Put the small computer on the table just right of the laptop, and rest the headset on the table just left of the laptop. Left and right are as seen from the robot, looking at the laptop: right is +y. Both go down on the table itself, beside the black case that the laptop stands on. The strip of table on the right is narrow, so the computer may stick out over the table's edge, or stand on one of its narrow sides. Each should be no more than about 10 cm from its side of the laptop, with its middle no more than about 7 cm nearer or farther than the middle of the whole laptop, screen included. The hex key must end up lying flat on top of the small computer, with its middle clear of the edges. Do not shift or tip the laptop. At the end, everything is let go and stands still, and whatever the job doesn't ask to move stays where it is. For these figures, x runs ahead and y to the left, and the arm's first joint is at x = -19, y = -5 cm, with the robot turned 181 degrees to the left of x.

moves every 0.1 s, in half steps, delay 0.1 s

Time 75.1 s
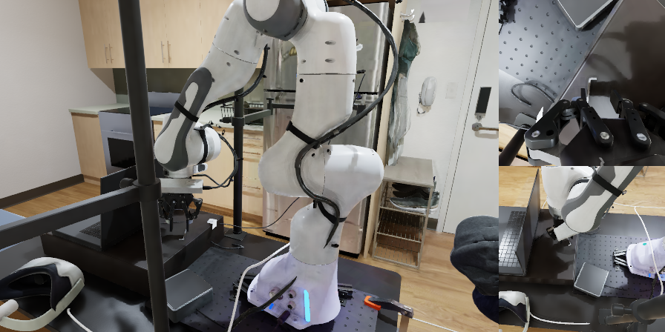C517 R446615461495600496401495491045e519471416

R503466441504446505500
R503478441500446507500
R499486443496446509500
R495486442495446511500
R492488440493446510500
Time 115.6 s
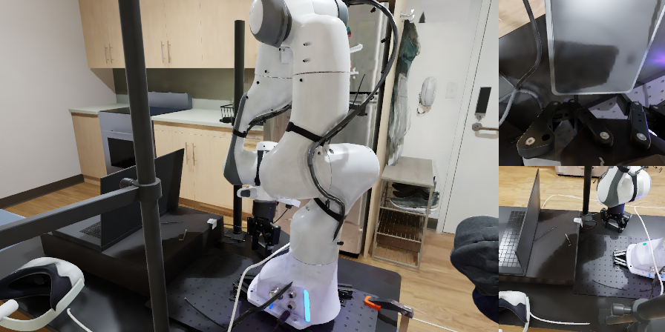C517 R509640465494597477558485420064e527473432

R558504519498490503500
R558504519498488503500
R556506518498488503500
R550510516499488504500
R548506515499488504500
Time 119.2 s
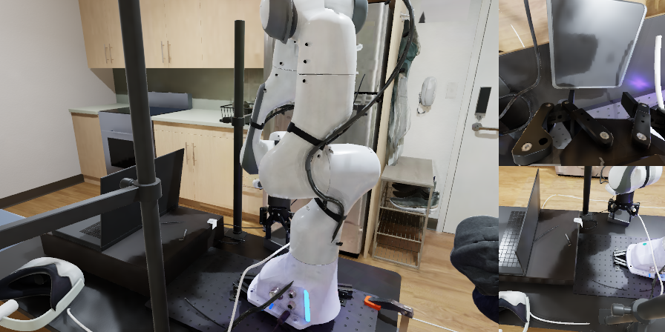C517 R524632471498597475573485433082e533470425

R527474537
R524482532
R521484532495496504500
R520488530495496504500
R518492526493496503500
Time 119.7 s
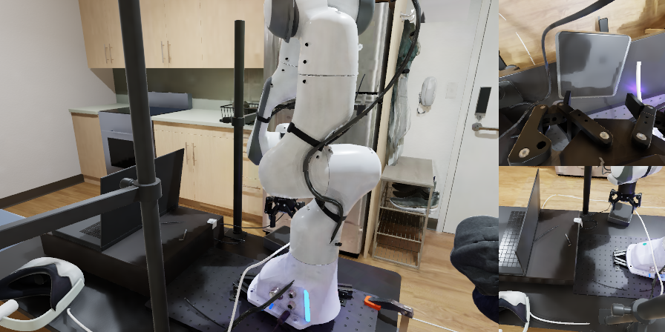C517 R528628478497597477572486432088e535470424

R516494522493496503500
R516494519493494503500
R514494518495494504500
R514494518495494504500
R512494514495494504500
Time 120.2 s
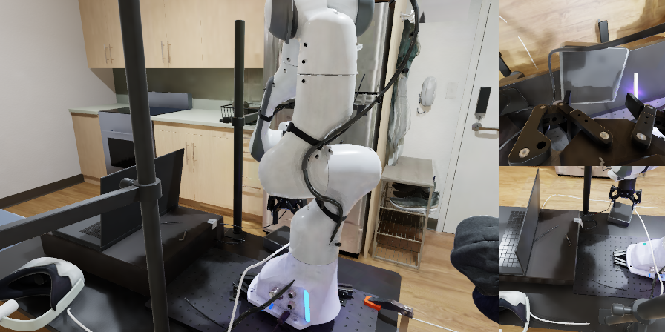C517 R531627482497597477571486432088e535470426

R510496510493494503500
R506496505493494503500
R506496502493494503500
R504496501496494502500
R504496501496494502500
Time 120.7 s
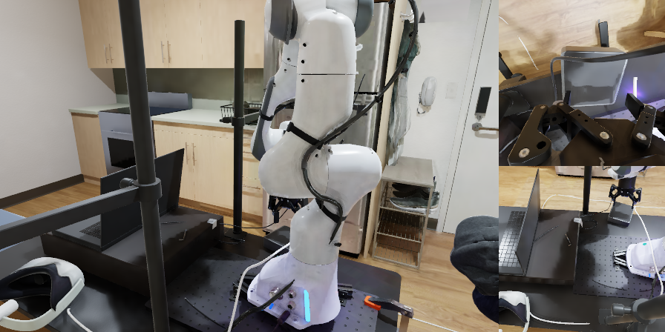C517 R532627483497597476572485432088e535471427

R504496501496496502500
R504496501496496502500
R504496501496496502500
R504496501496496502500
R504496501496496502500
R504496501496496502500
R503496500496496502500
R503496500
hold
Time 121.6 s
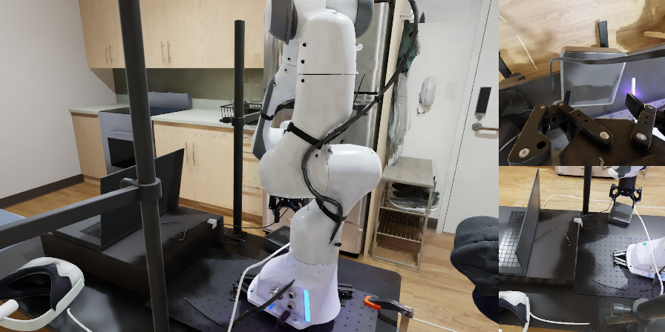C517 R532627484497597475573485433088e535471427

hold
R500500500497502500500e499502504
R502502501494514501500e501504513
R505504504490532497500e501506523
R507506507484552495500e499512536
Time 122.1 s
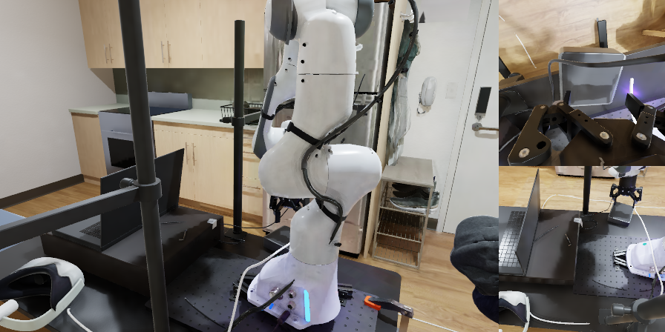C517 R533627483497596474571484432088e536471428

R506510512479572492500e495516548
R507512517474586488500e492520559
R506512522471594486500e486526567
R508512526469600482500e481530570
R509510531466602478500e477532570
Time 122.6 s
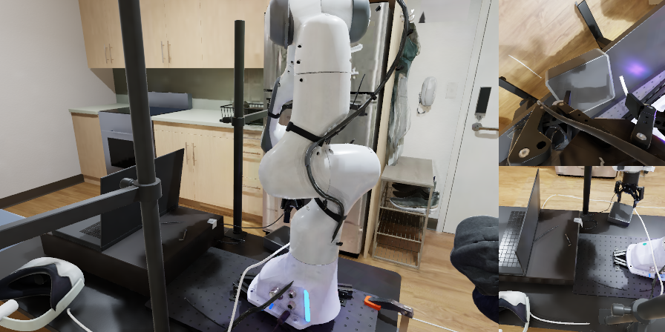C517 R537627484487592464533469411088e536473434

R511508535465600477500e472534569
R511504540468594477500e470534565
R509502541470586476500e468532558
R508502540474574478500e469530549
R501500536479560482500e471526540
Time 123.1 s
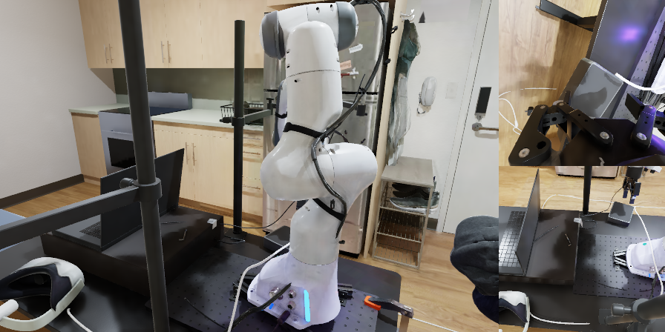C517 R542627489476587457476451416088e533478444

R497502528485544487500e476520530
R493504520490528490500e481514519
R489504512495516494500
R486504509498510496500
R485502507498508499500
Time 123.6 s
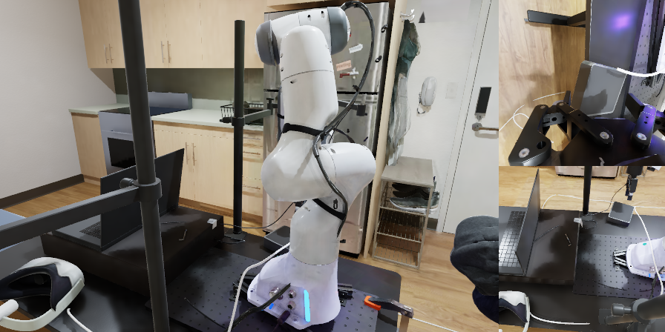C517 R543627493473585455457448427088e530481448

R485502507498508499500
R485502507498508499500
R486502505498508499500
R486502505498508499500
R486502505498508499500
R485502507501506498500
R485502507501506498500
R485502507501506498500
R485502507501506498500
R486502505501506498500
R489502505501506498500
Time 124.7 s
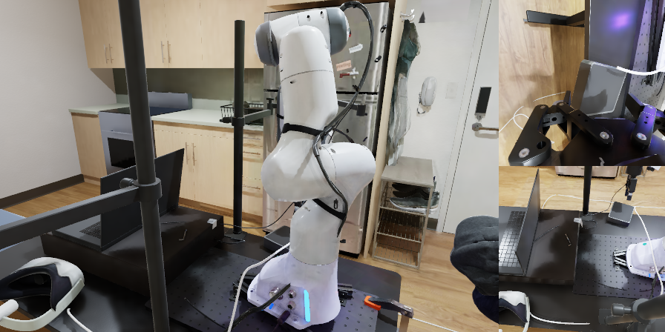C517 R542627493472585455456447427088e530481449

R493502503
R496502502
hold
hold
hold
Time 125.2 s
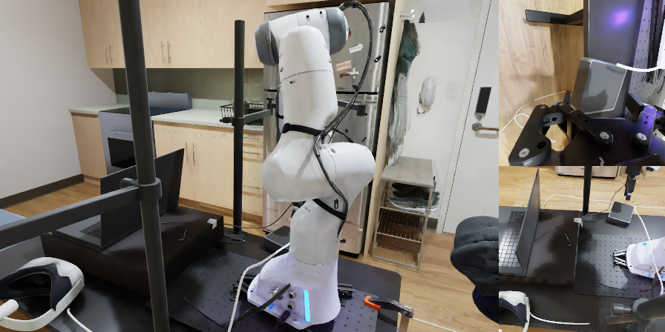C517 R542627493472585456455447428088e529481449

hold
R500520500487500508500
R500536497473500517500
R501550498460500525500
R505560504453496530500
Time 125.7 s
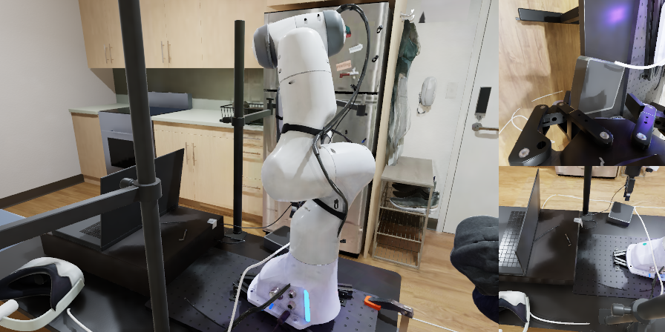C517 R540628492468581451455442433088e529484452

R506562505451496534500
R502558504450496538500
R499546504452500539500
R496538505453504540500
R494526505455508542500
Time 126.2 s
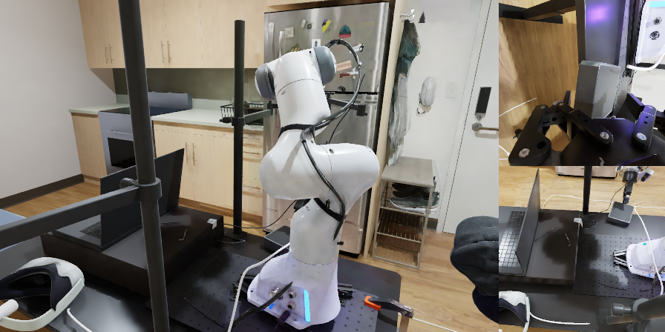C517 R540636490454554430467416456088e533506473

R492520504455510542500
R492514504457514543500
R493510503458518541500
R492508501458520541500
R492504501457522538500
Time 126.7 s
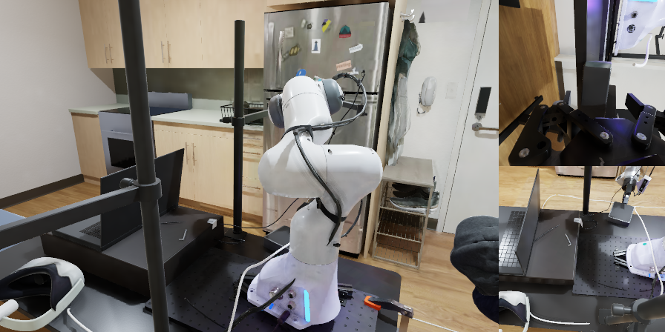C517 R538638489438523425485403483088e542526482

R494502505469516529500
R499502509481510519500
R499498512489504512500
R498490513494502508500
R496486512495500506500
